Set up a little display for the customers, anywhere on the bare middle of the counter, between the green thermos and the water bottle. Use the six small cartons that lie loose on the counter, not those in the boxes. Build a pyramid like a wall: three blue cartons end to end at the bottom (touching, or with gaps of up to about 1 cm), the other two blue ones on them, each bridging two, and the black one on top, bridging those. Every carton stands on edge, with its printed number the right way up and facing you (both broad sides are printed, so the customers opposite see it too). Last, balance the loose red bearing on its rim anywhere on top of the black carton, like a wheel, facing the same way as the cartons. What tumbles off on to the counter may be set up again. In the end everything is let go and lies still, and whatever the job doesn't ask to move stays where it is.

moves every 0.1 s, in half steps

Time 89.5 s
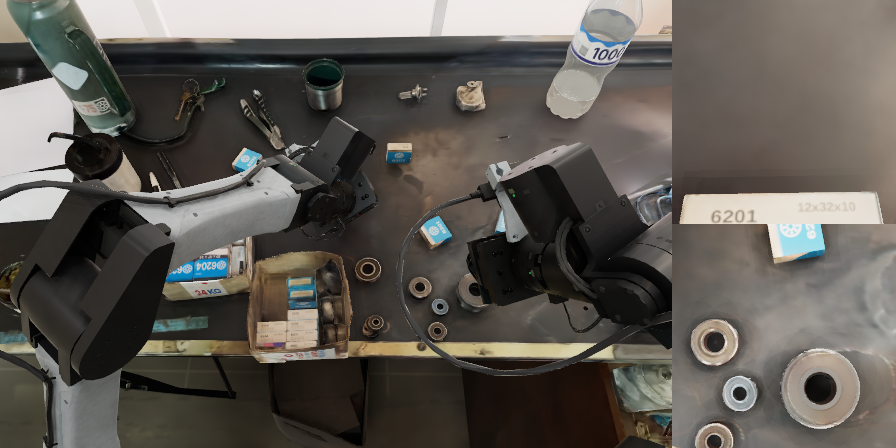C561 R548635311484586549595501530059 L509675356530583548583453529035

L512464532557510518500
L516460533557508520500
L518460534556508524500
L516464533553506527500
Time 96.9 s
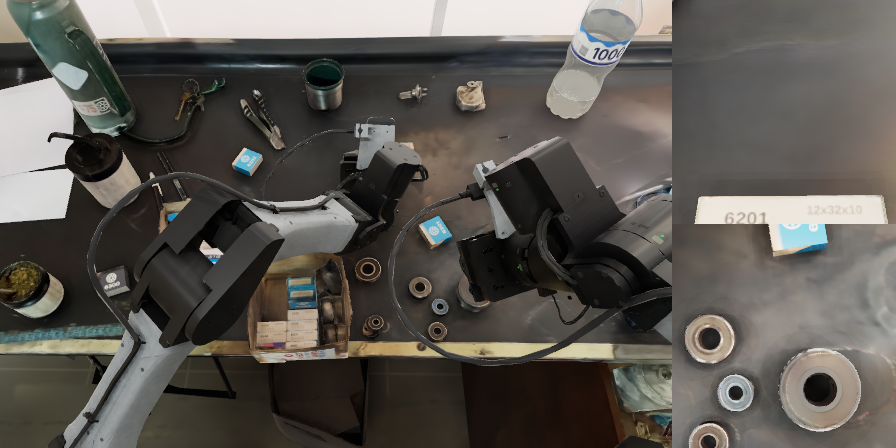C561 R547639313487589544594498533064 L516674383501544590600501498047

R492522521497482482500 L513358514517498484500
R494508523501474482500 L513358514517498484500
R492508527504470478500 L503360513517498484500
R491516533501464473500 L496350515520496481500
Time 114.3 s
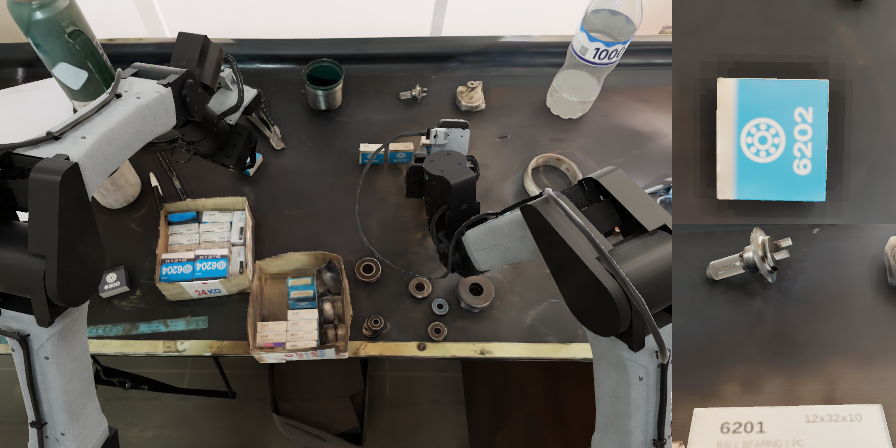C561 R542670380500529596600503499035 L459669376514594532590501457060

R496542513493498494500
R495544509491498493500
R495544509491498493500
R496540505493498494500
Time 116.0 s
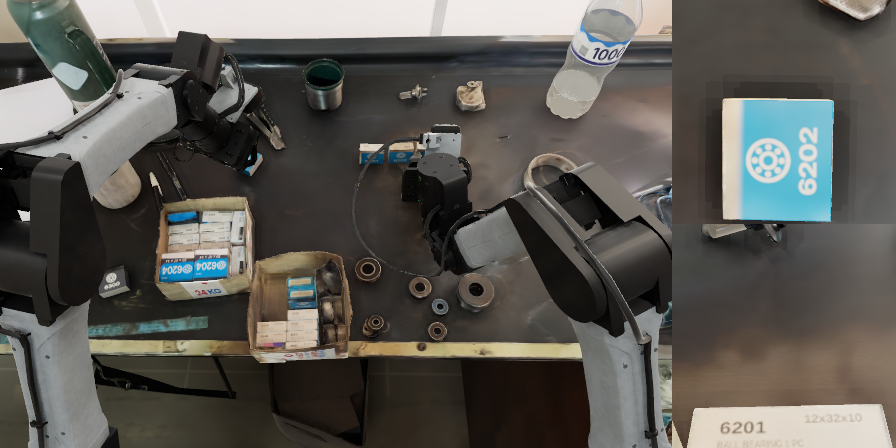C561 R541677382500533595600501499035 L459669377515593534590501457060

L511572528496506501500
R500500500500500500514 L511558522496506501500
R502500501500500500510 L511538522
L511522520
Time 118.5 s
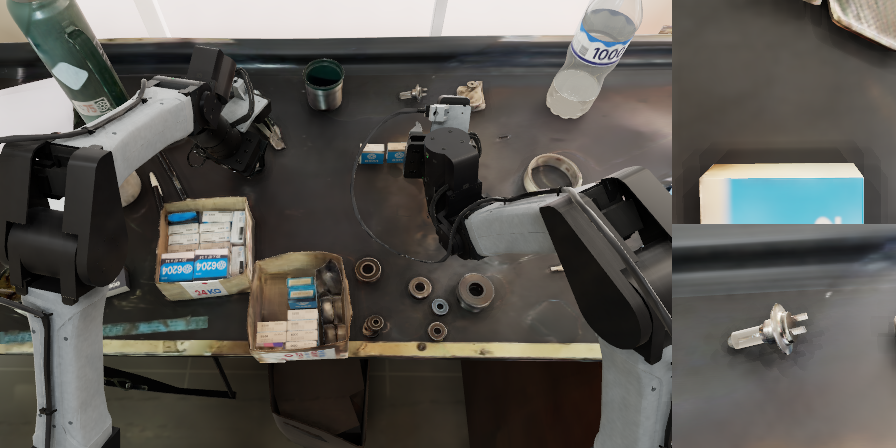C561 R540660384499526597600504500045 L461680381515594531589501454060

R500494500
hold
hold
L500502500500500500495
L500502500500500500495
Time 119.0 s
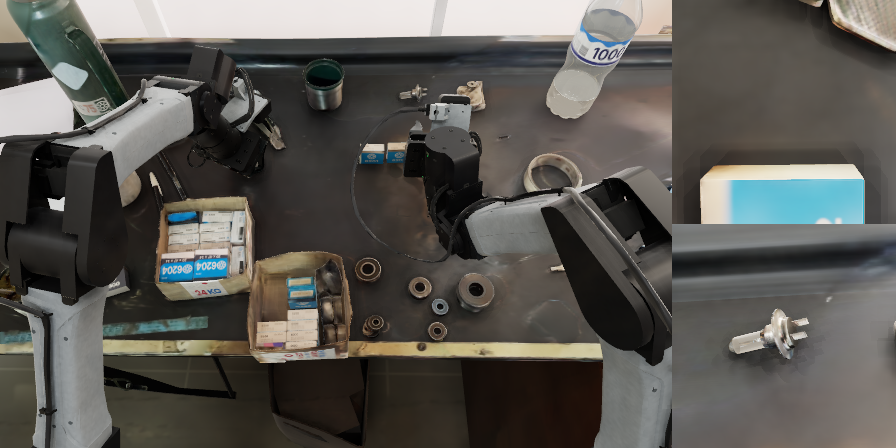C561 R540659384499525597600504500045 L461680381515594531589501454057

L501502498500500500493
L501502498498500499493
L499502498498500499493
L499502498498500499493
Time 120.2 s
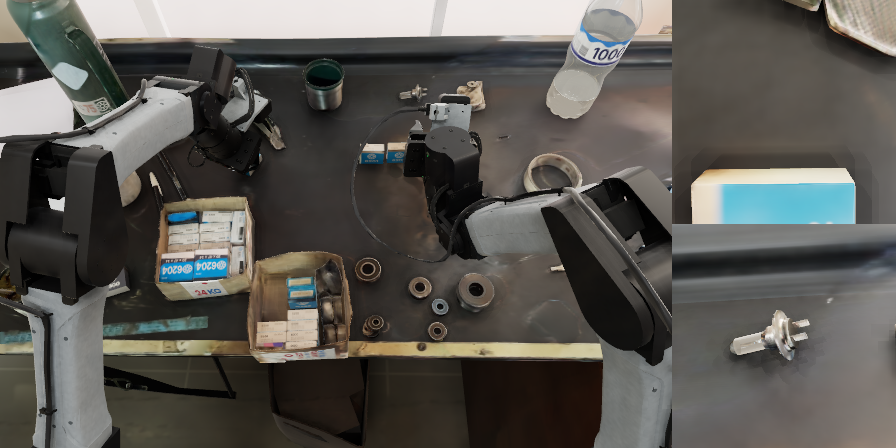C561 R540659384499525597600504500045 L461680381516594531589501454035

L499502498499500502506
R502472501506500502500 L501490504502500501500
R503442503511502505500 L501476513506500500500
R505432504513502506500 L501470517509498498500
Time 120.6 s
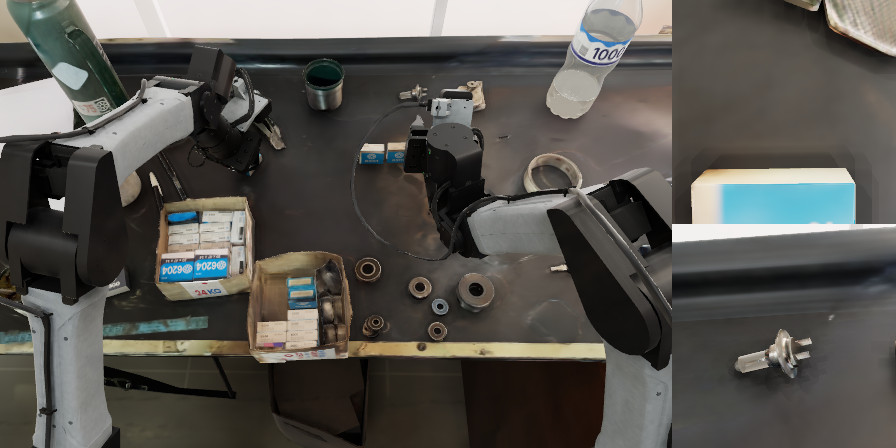C561 R540654384499522598600506500045 L461680381516594531589501454035

R521436498506504508500 L504444530515500498500
R540452492495506509500 L508418546522500496500
R538470490493506509500 L507414548524500496500
R531494486486504519500 L524412525520504495500
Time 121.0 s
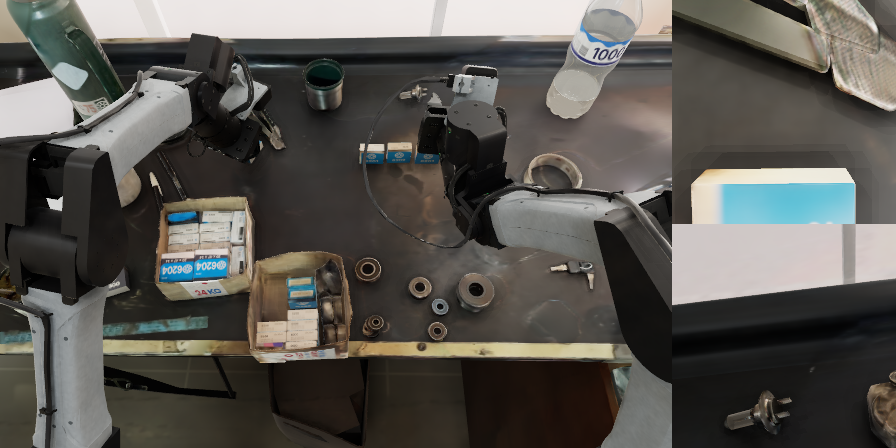C561 R545643383501520598599511497045 L462675385517592536589502454035

R523528477474502526500 L539414501515508498500
R522544475466502534500 L551420475507510498500
R524536473468504539500 L562422457502512499500
R516524481479504531500 L551424466506508500500
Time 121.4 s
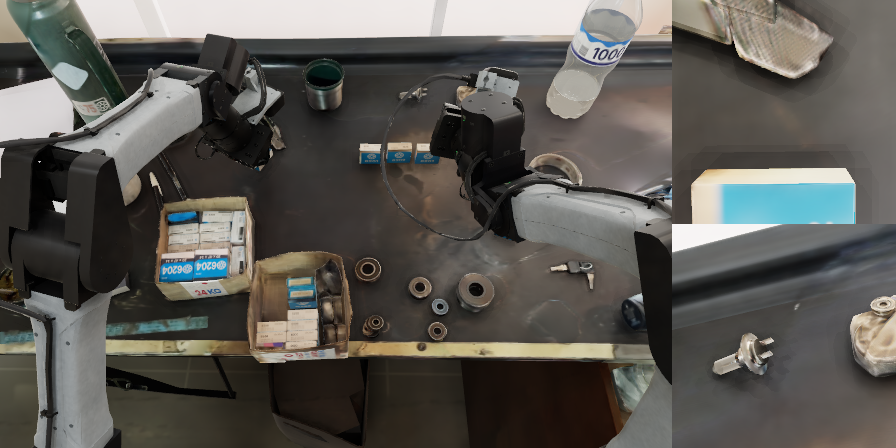C561 R549647380499536593597524492045 L468673379517594530586501449035

R511522482481506532519 L550438464506506500500
R512530478474508532519 L548456453502502501500
R513526483478508527509 L542466454500500500500
R514516485481510530500 L554464457
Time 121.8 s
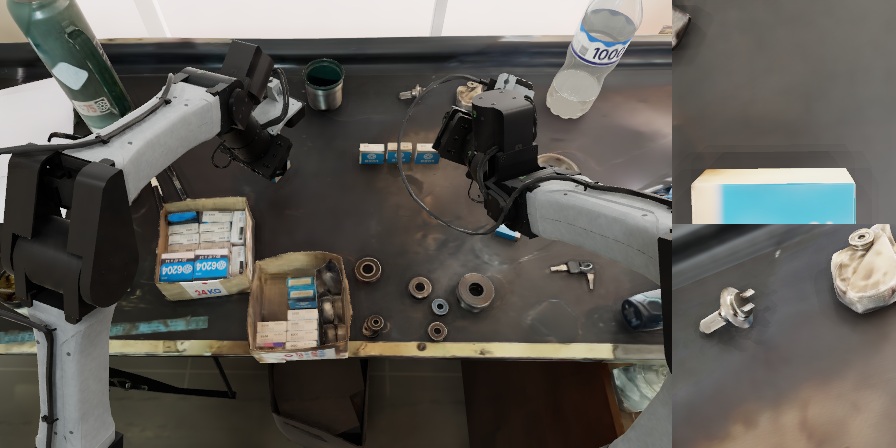C561 R552651377497546589593534486064 L475673373518595527584500446035

R514512485479512531500 L559460458504498499500
R511508489482510528500 L550454468509496498500
R512502493483512531500 L559454469509496496500
R513502489481514532500 L562456465509494496500
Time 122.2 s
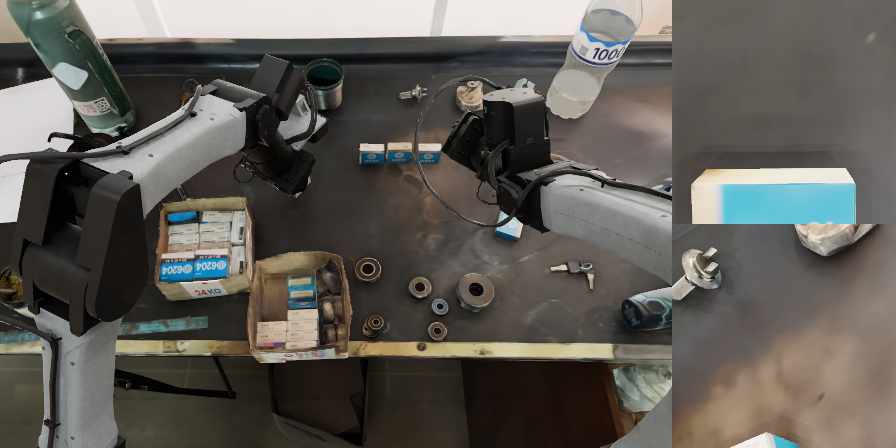C561 R555655373495558582586544474064 L485674364517596524583499444035

R510498494484512527500 L548454478511494497500
R510498493484516529500 L555456474512496495500
R511502489479518531500 L558456472512494495500
R519508484476522535500 L564460466512494495500
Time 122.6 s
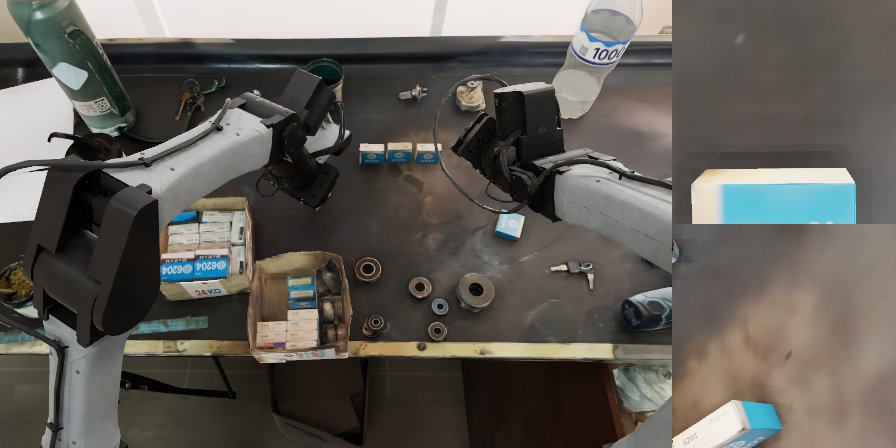C561 R558657370494567574577550461064 L494675358517596523583499444035

R520506487475526537500 L569462461511496497500
R517506484475526537500 L550472468509494496500
R514504485475528537500 L531482478507490498500
R515506483476530535500 L515490483506488500500
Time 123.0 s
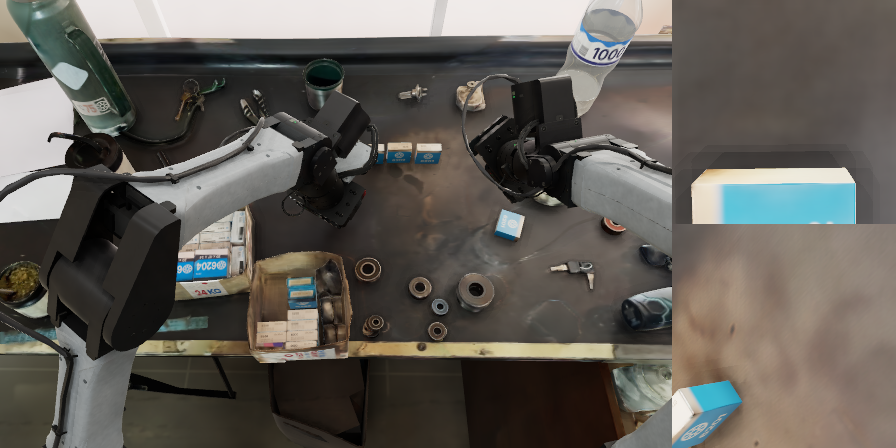C561 R562660366492577563561554442064 L502677352517596523583499444035

R517506484474530534500 L511494489506488500500
R517508484474532532500 L514494496509492498500
R517510484474532532500 L512492503509494496500
R515516483472534532500 L508492508509494496500
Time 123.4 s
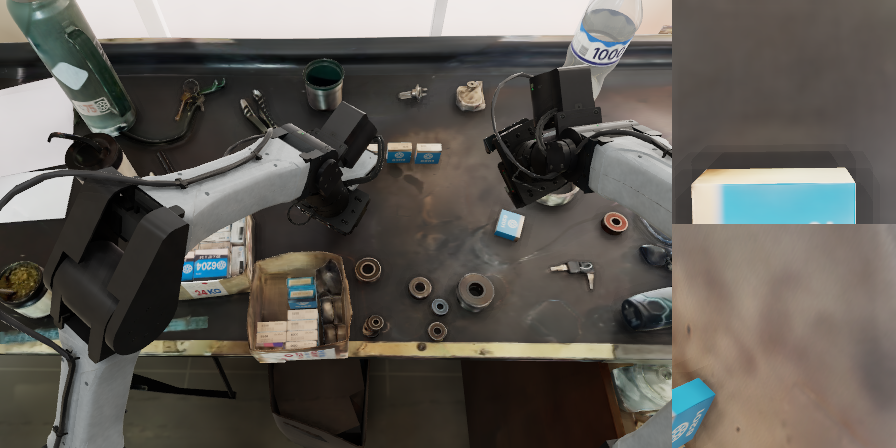C561 R566660362489584554542553426064 L504679351516596524584499446035

R516520481471534531500 L506496510509494496500
R516524481469534529500 L506496510509496498500
R516530480467534528500 L505498505507496498500
R516536480465536528500 L505496505506496500500
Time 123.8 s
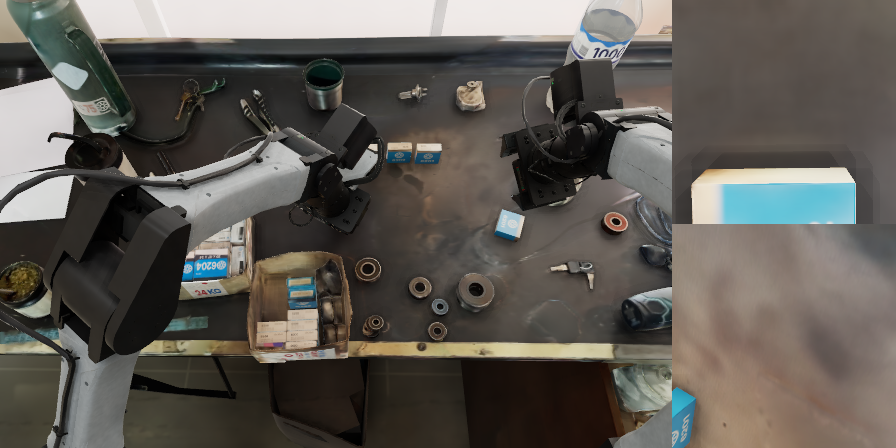C561 R569660358485588545523547415064 L504679352518595527585499447035

R516538480465536528500 L503498503
R513538477465536528500 L503498503
R511536476466536526500 L505500504
R508534473464538525500 L505500504504498499500
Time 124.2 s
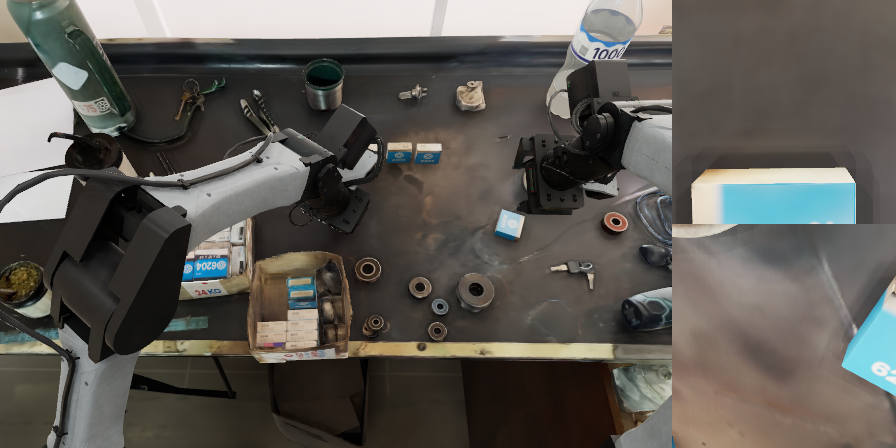C561 R572663354481592534501535406064 L504680352518595527585499448035

R505534474464536525500 L505502504
R502530484474528518500 L504502501
R502528486475524516500
R501528482475522516500
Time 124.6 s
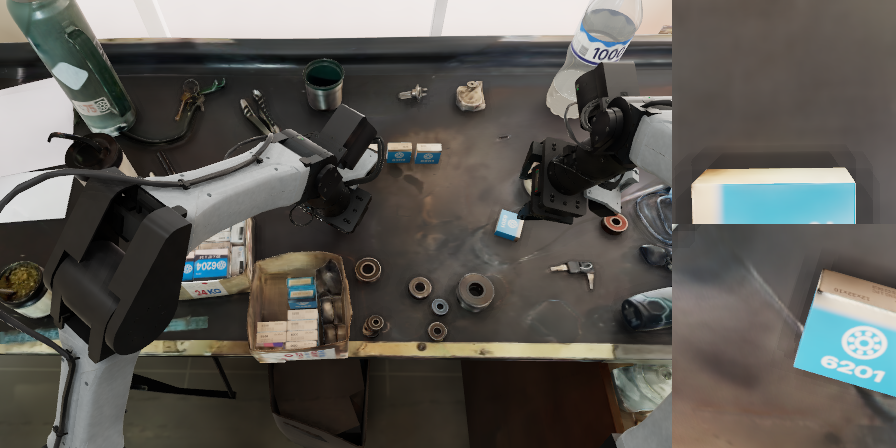C561 R574664350476594525482521404064 L505680353518594528585499448035

R501528482473524515500 L504502501
R500526485478518511500
R500526485478518511500
R500526484476520512500
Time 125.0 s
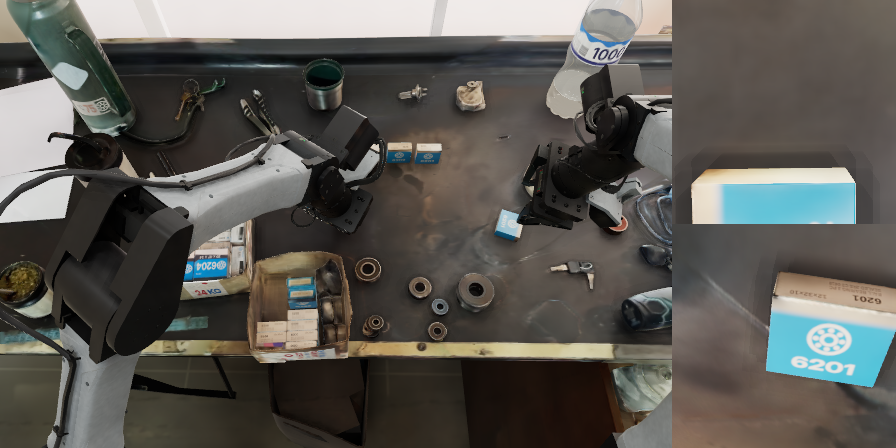C561 R574665348473594521472513405064 L505680353518594529585500448035

R503526480473522513500
R501526488478516511500
R500524494484510506500
R499522498488506505500
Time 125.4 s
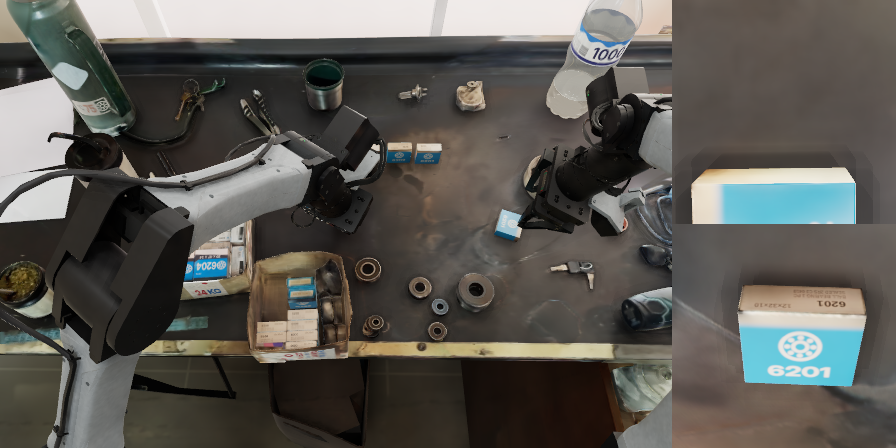C561 R574665346470594518465507407064 L505680353518594529586500448035

R499522496489504503500
R499524496489502501500
R500524494489502501500
R499520496491500502500
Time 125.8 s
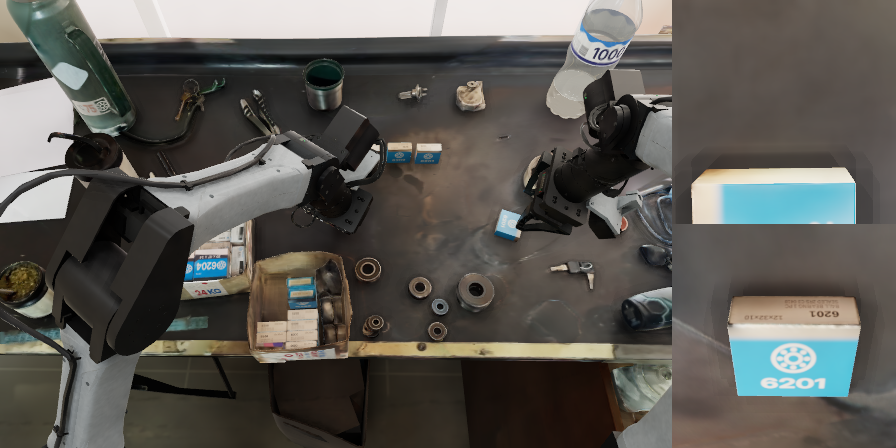C561 R574666346470594516464504407064 L505680353518594529586500448035

R501510498
hold
hold
hold
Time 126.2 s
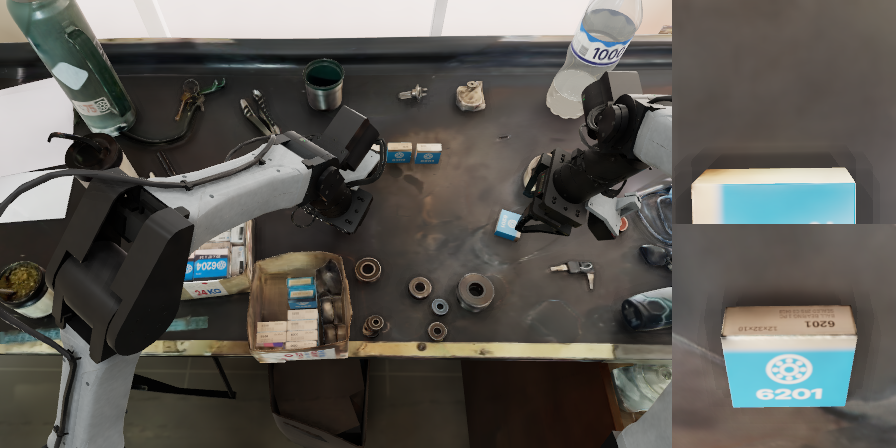C561 R574668346469594514463502407064 L505680353518594529586500448035

hold
hold
L500500500501500498526
L500500500501500498526
L499502498500500500514
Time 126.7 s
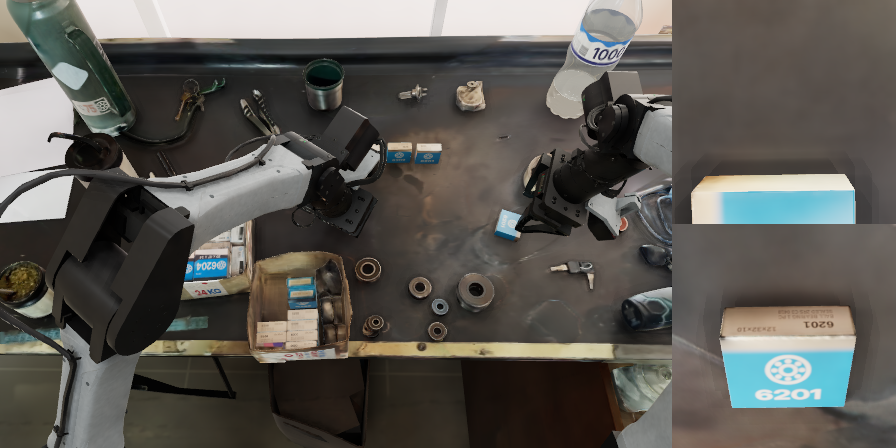C561 R574668346469594514463502407064 L505680353518594530586500448060

hold
hold
hold
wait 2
L508478508505500495500
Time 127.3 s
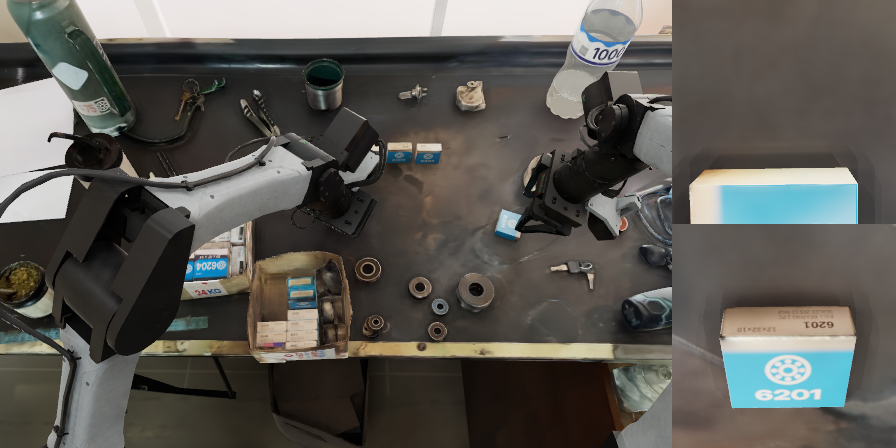C561 R574668346469594514463502407064 L505680353518594529586500448060

L514458516508500492500
L517436521511500491500
L522414527513500489500
L523394529516500488500
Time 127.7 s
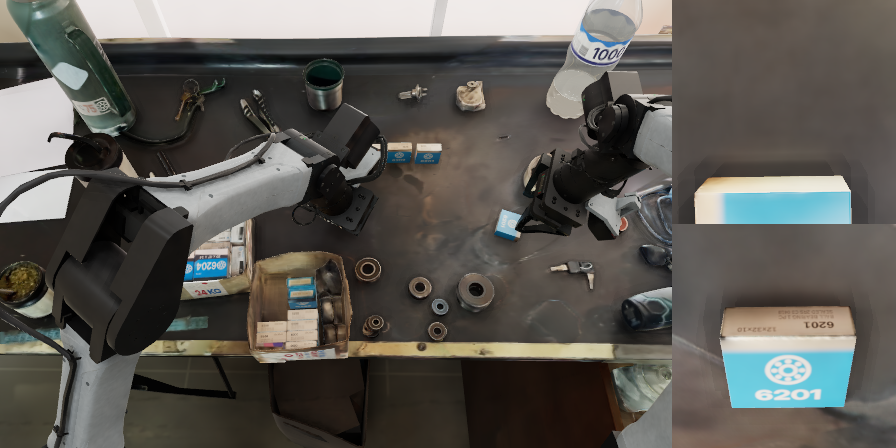C561 R574668346469594514464502407064 L506678354518594530586500448060

L520384526516500488500
L518374534518498486500
L521366545521498483500
L507394533509486482500
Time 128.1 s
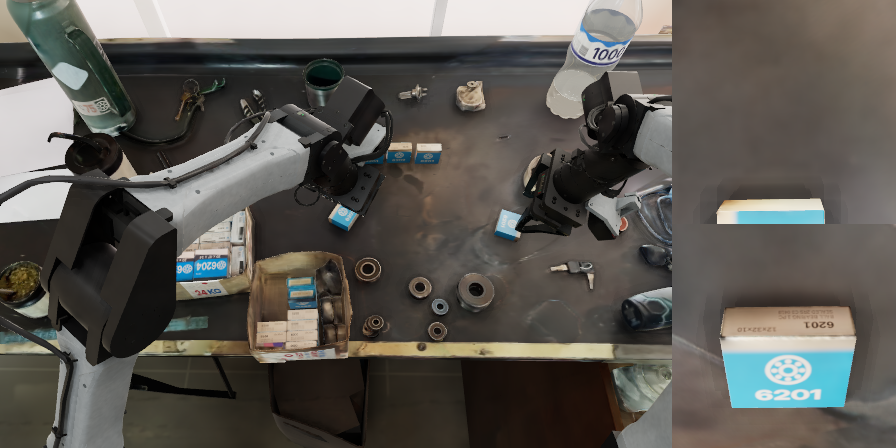C561 R574668346469594514464502407064 L508667357521592534586499449060

L490428514495476482500
L487454503485466479500
L488460507484460475500
L495462511483456472500
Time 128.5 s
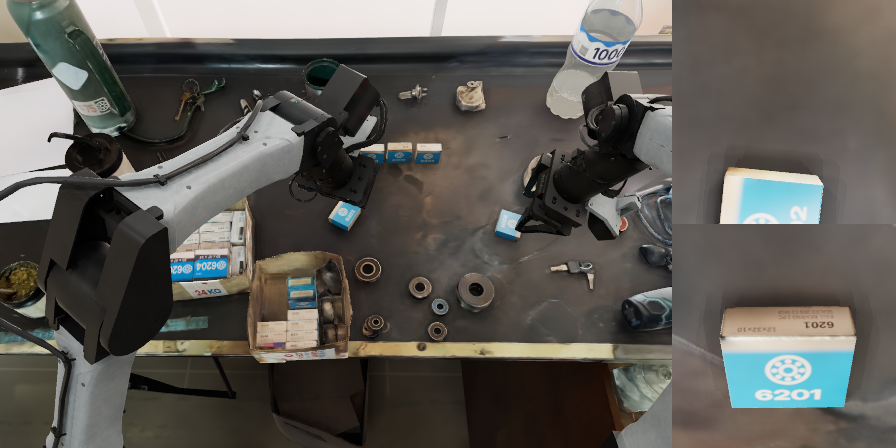C561 R574668346469594514464502407064 L506666356521593529591492460060

L497466510481454472500
L499470510479452471500
L498480508476452473500
L496488507475452477500
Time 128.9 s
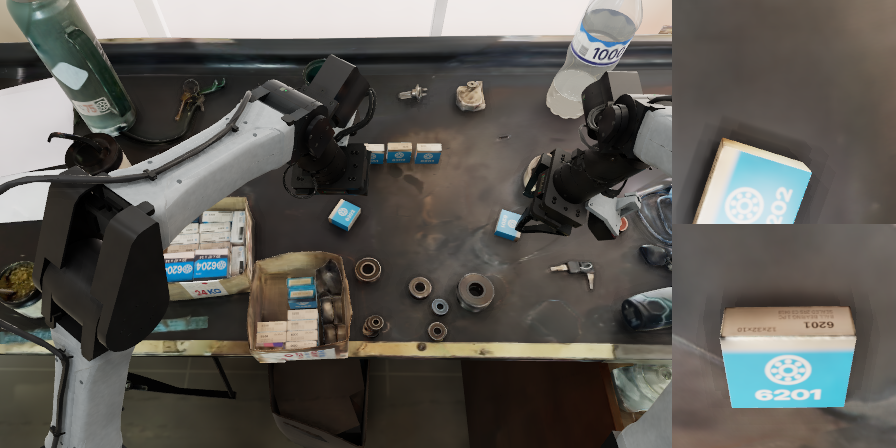C561 R574668346469594514464502407064 L505664355525594523597478486060

L496494505473452478500
L498498506473452478500
L496500505473452478500
L496500505472452480500
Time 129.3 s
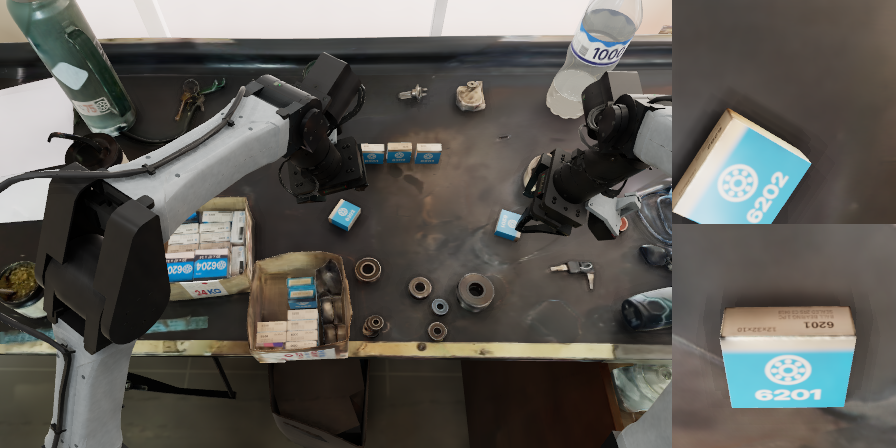C561 R574668346469594514464502407064 L503665354528595517595470512060

L495500505470452481500
L496500505470452481500
L496500505470452481500
L499496504472452482500
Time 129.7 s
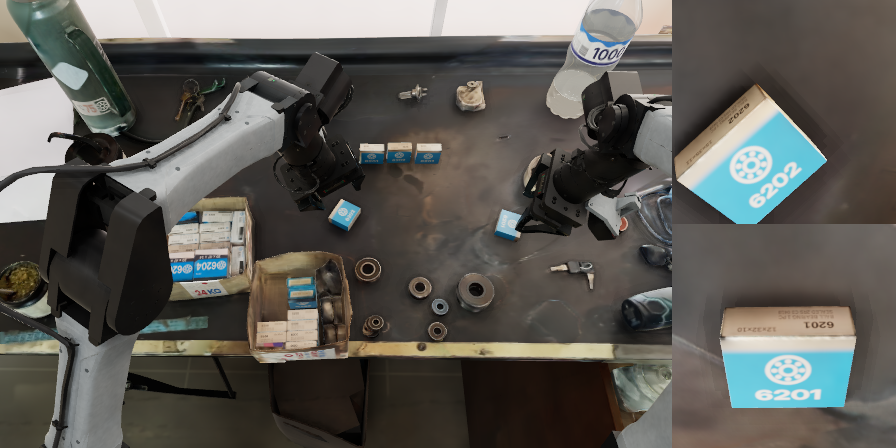C561 R574668346469594514464502407064 L502667353530595510588468535060

L499496502471452484500
L500496500469452485500
L500496500469452485500
L499498502469450485500
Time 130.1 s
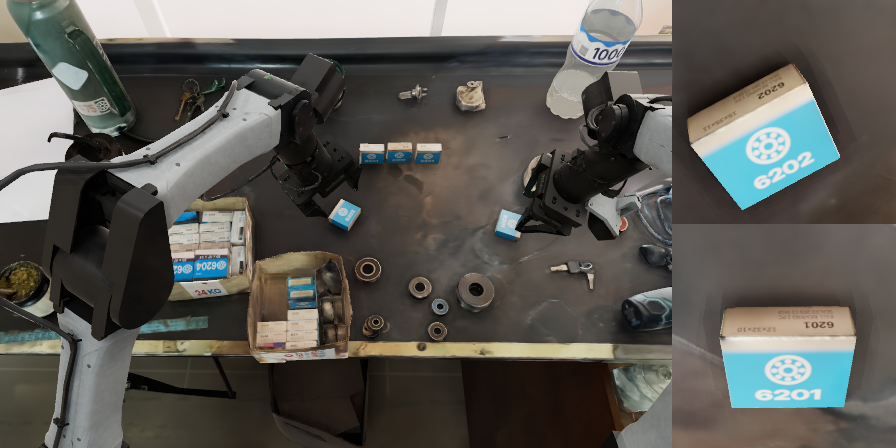C561 R574668346469594514464502407064 L502669351534594503574471561060

L498496501469450485500
L498496501468452487500
L498496499468454489500
L501496502478468490500
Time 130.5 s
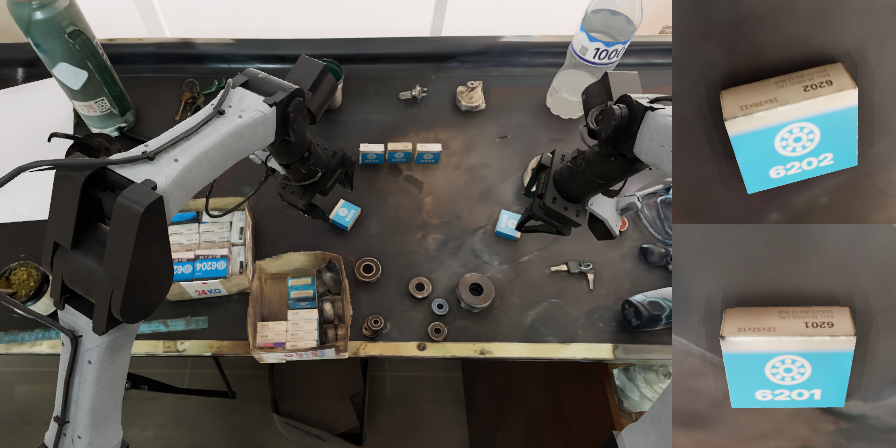C561 R574668346469594514464502407064 L501669350537593498559478578060

L504492507486480492500
L502490509493488494500
L501490511495492495500
L500492508497494495500
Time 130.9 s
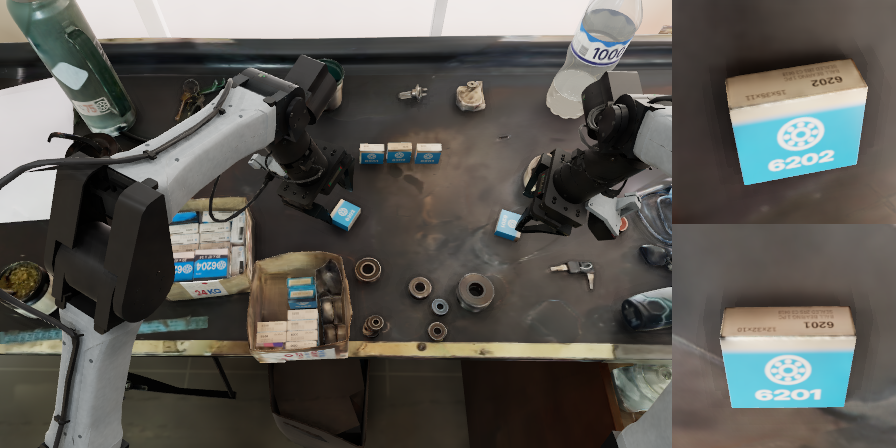C561 R574668346469594514464502407064 L501669350539592496553481583060

L499492510497496495500
L498492508
L498494506
hold
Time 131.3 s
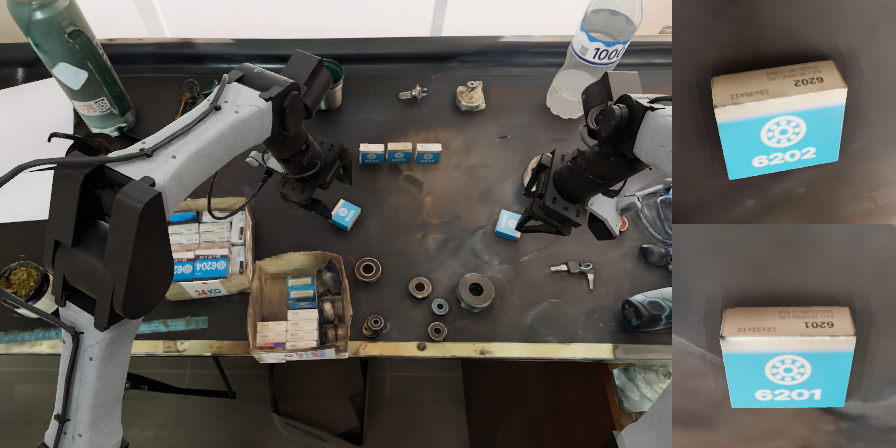C561 R574668346469594514464502407064 L501668351541591496551481584060

hold
hold
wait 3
L506520502492500506505
L511538505487498511505
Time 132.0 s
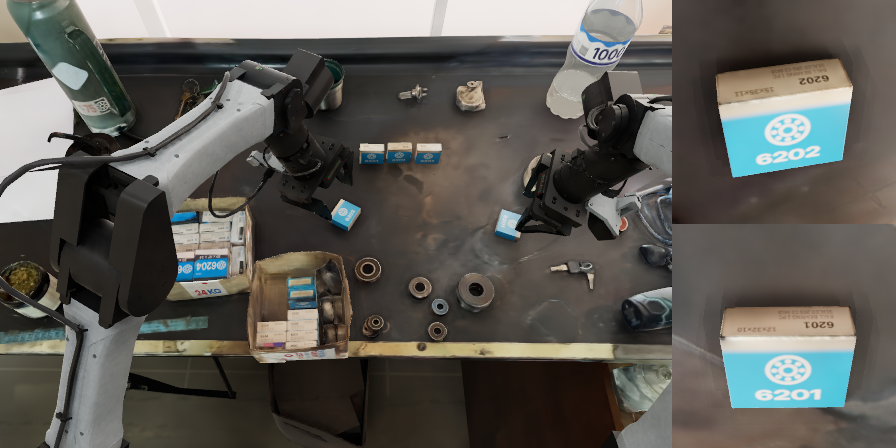C561 R574668346469594514464502407064 L502669351540591493551484585064

L513546506486498513500
L510544503489498511500
L510532503493498510500
L510522501496500507500
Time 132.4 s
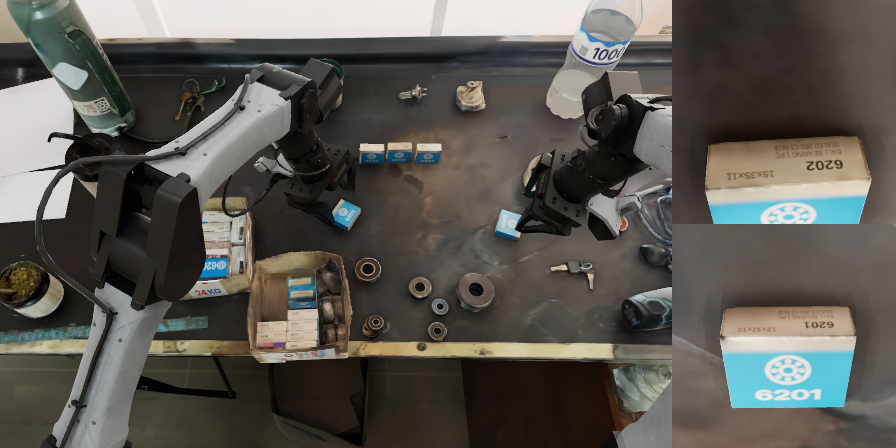C561 R574668346469594514464502407064 L502676352536592486550493586065

L511520499498500508500
L510520494498502508500
L508516494498502506500
L508516492498502506500
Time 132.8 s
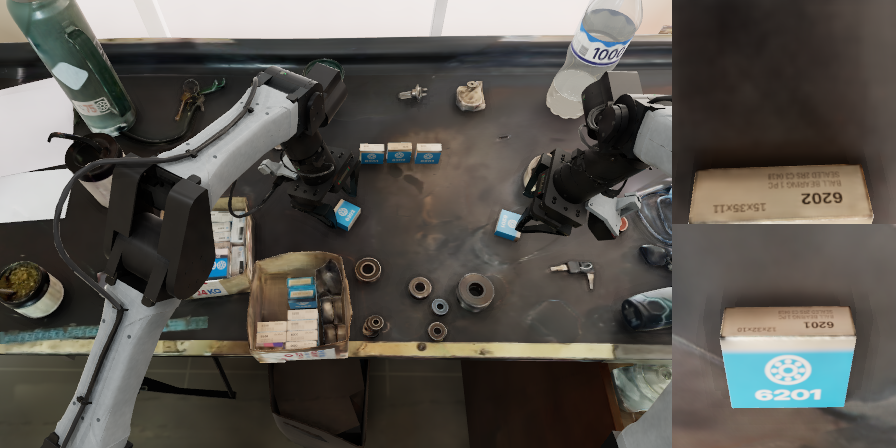C561 R574668346469594514464502407064 L503679352535593484550496587065

L508516492500502506500
L508518492500502506500
L508514492500502506500
L506512493500502506500
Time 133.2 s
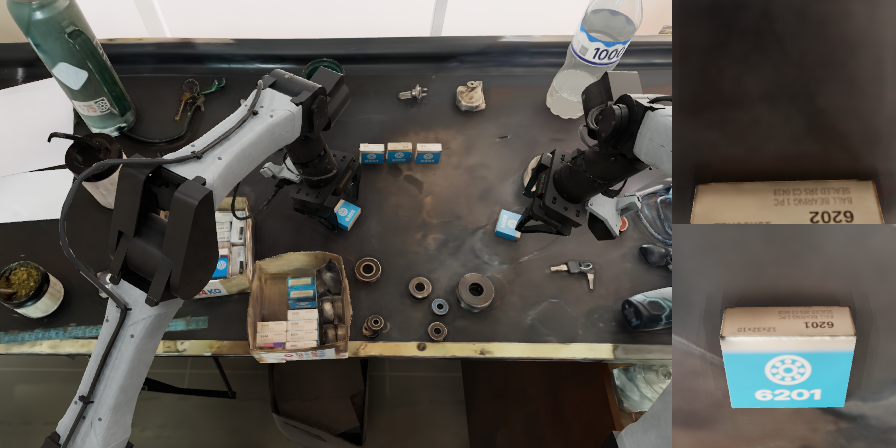C561 R574668346469594514464502407064 L504680352534593483550497587065

L505508497
L505504497
L504504495
L504506495
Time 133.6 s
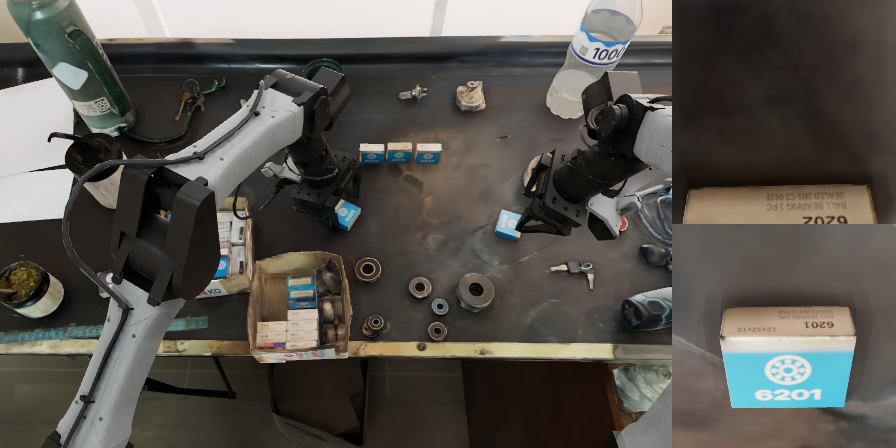C561 R574668346469594514464502407064 L504681352533593484550497587065

L504506495
L501504496
L499504498
L498504499
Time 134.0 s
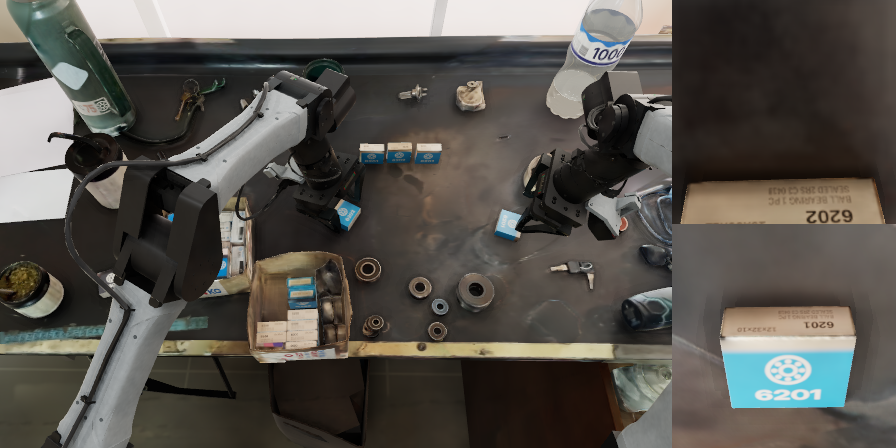C561 R574668346469594514464502407064 L504681351532594484551497586065

hold
hold
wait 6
L499502498498500499495
L499502498498500499495
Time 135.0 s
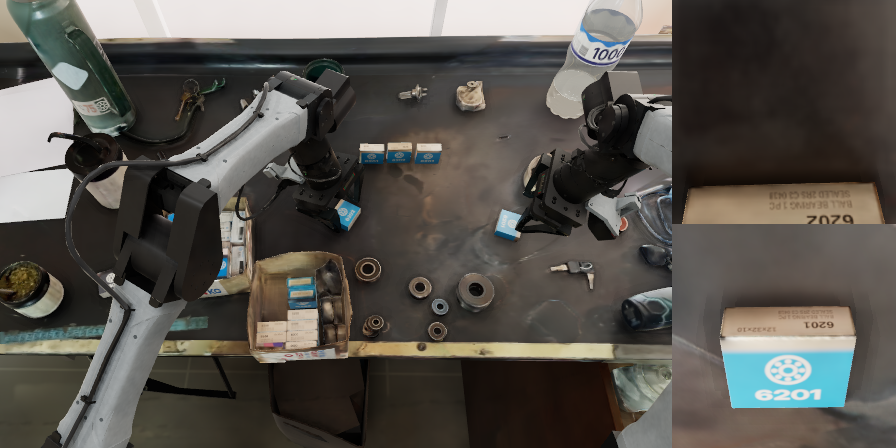C561 R574668346469594514464502407064 L504681352531594484551498586062

L499502498498500499493
L498502499498500499493
L500500500498500499493
L500500500500500500493
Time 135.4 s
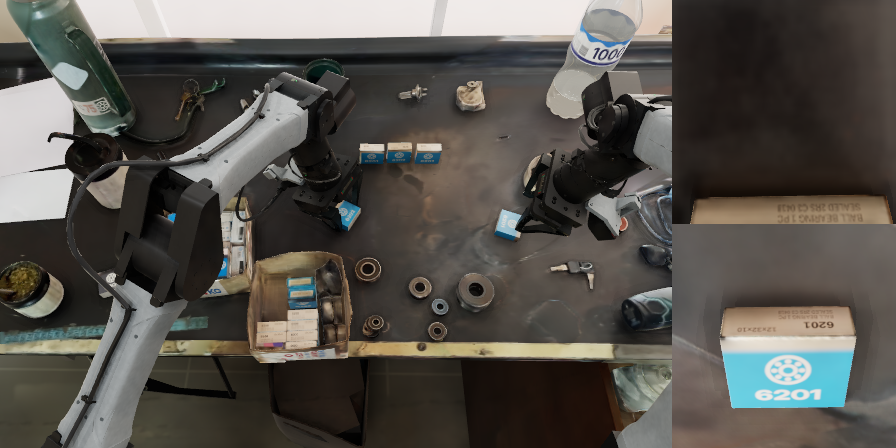C561 R574668346469594514464502407064 L504682351531594483551499586051

L501496502501500498493
L501494502501500498493
L501494502501500498493
L501494502502500499493
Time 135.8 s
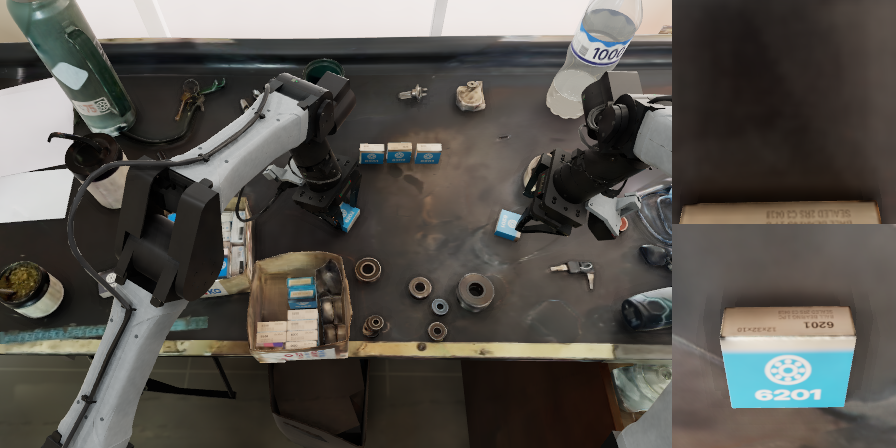C561 R574668346469594514464502407064 L504682351531594483551499586041

L501494502502500499493
L501494502501500498493
L500494500501500498493
L501494502502500499493
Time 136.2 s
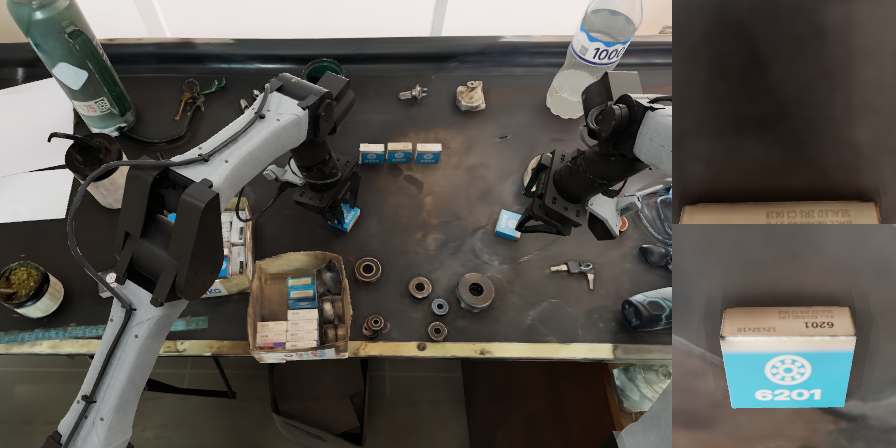C561 R574668346469594514464502407064 L504682351531594483551499586035

L502496501501500498495
L500496500500500500495
L500496500500500500506
L499496502
L501496502
L501496502
L501496502
L501496502
L501496502
L501496502
L501496504
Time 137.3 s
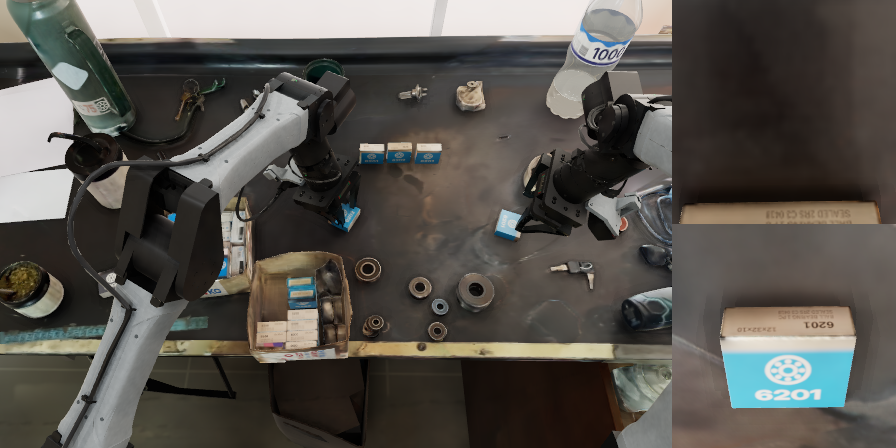C561 R574668346469594514464502407064 L504682351531593483551499586035

hold
hold
L504492507505500497500
L510480517510500494500
L516446525517502490500
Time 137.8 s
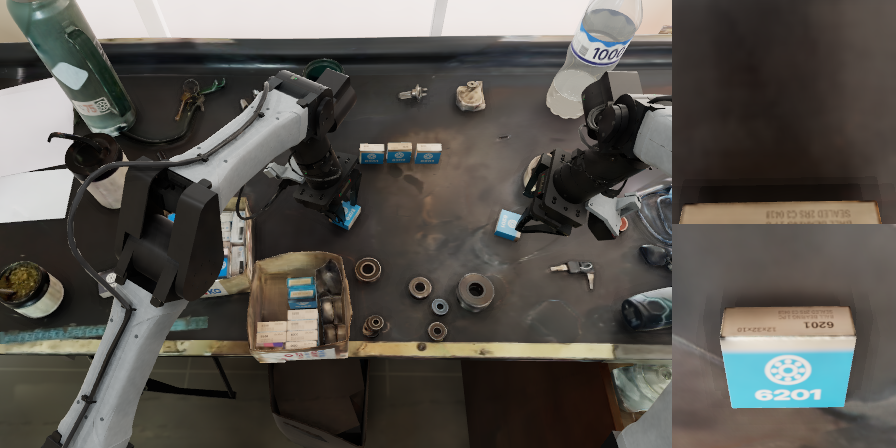C561 R574668346469594514464502407064 L505680352532593484551497586035

L523412536525502486500
L516410502519506491500
L504418462511512499500
L499434444505514505500
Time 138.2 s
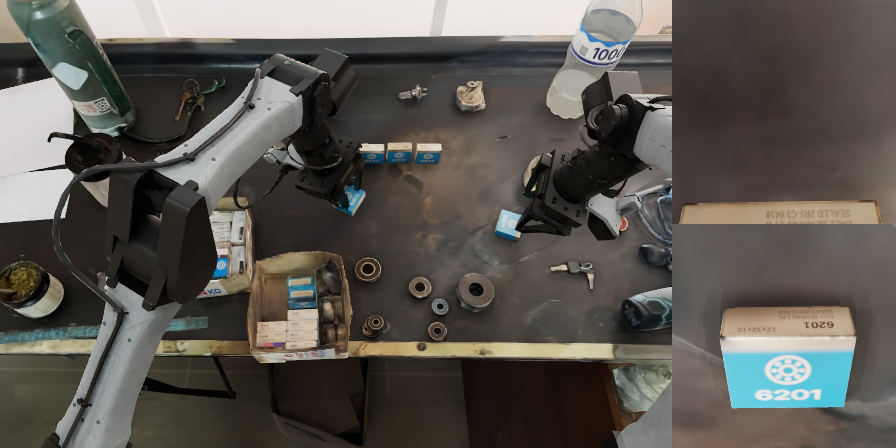C561 R574668346469594514464502407064 L506671352535593489552490585035

L502454455516522509500
L505474476528528510500
L501486490538532513500
L499486498544532512500
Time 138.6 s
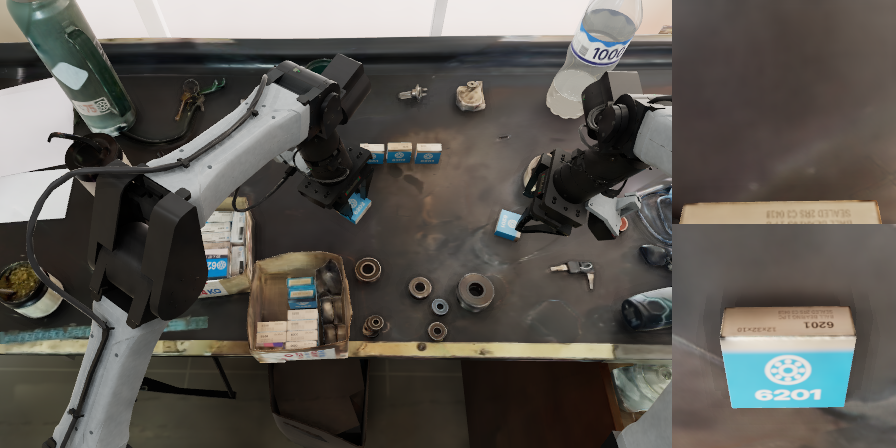C561 R574668346469594514464502407064 L508669348531595496563483576035

L498484501546532515500
L497480503546532515500
L498482506547532517500
L498484506547532517500
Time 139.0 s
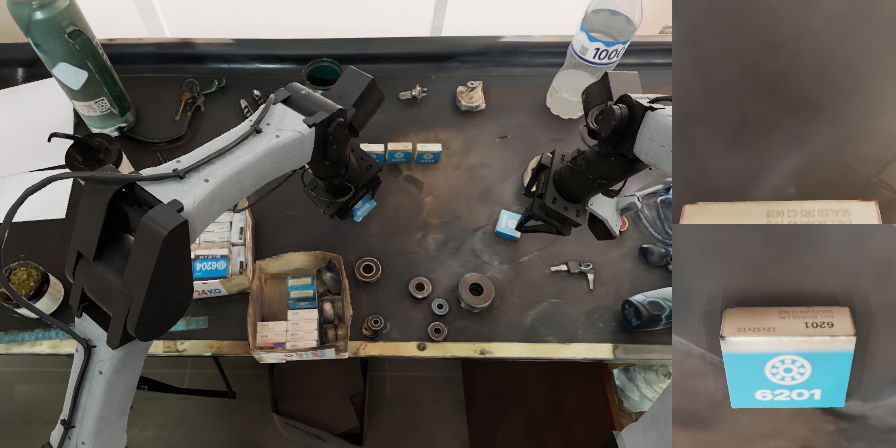C561 R574668346469594514464502407064 L510669350527595512574471560035

L498484506547530519500
L498484506548530520500
L498484508548528522500
L496482507550528522500
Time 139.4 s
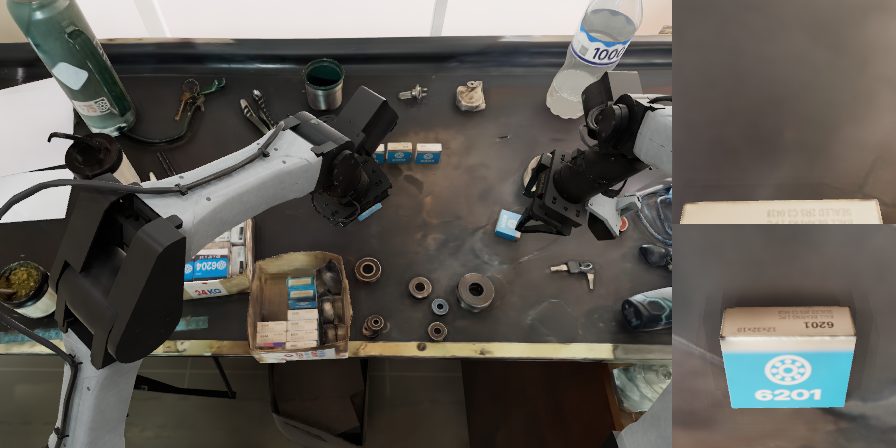C561 R574668346469594514464502407064 L512670351525593528583465544035

L498482508549526524500
L496482507549524526500
L499482510549522526500
L499484510551520527500
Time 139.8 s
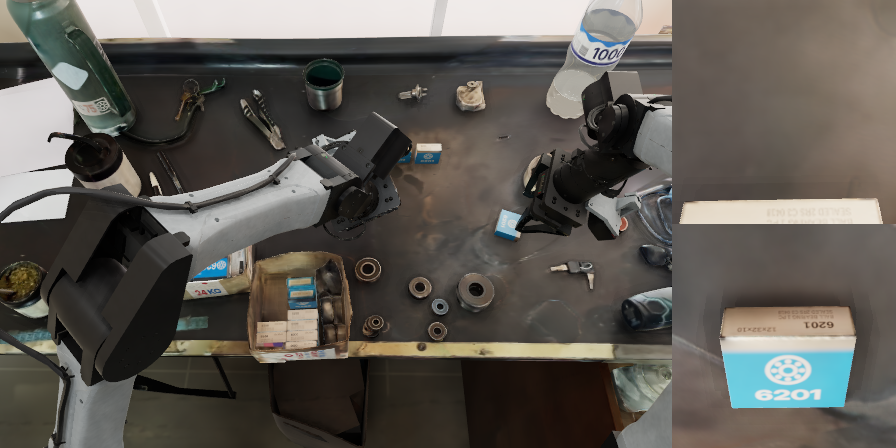C561 R574668346469594514464502407064 L516671354523585548591464521035

L499482510550518529500
L498482508550516530500
L500482508552514531500
L501482511551512533500
